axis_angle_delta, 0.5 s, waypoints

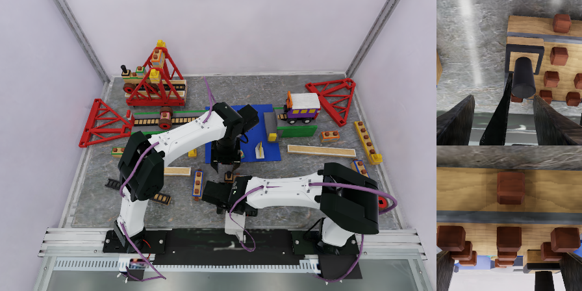R 174 -34 43, 34 -2 -94, 6 100 0, 77. L 222 10 99, 3 5 -100, -1 -100 -5, 43. Camera -110 4 850, 49 3 -87, 1 -100 -3

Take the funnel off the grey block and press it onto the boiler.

right position: -0.1 0.0 -0.2; rotation: -0.48 0.87 -0.13 0.7; gripper: 6.4
left position: -0.5 -1.2 -0.7; rotation: -0.60 0.56 -0.58 3.5; gripper: 4.2
